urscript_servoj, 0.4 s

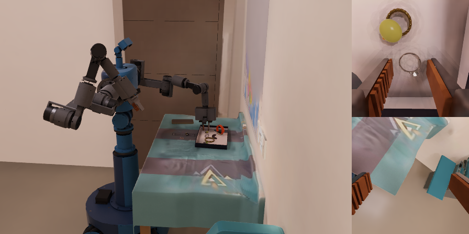R joints 74 -2 -113 106 126 -9, 217 -487 382, 57 0 -82, 48 -81 33, 68. L joints 5 99 -27 -86 82 63, 520 189 20, 6 -2 -100, -98 16 -7, 28. Camera 517 -1776 818, -10 93 -34, 99 10 0
servoj([1.2858, -0.0399, -1.9797, 1.8565, 2.1969, -0.1626]) # right
rq_move(0) # right
servoj([0.0917, 1.7312, -0.4791, -1.4994, 1.4319, 1.0928]) # left
rq_move(148) # left

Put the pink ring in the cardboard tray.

servoj([0.0692, 1.7150, -0.5200, -1.5099, 1.4503, 1.0706]) # left
rq_move(129) # left
